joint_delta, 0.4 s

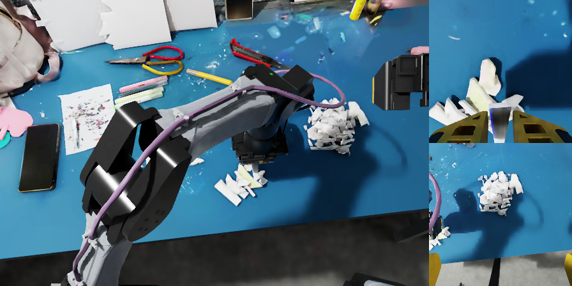R joints -13 77 98 -83 -7 -11, 277 -273 316, 47 2 -89, 1 -100 -2, 93. L joints -46 124 98 -65 0 -51, 288 -62 53, -1 1 -100, 9 -100 -2, 15. Camera 0 -5 719, 44 4 -90, 2 -100 -3

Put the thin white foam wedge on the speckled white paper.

L499472513460500498496
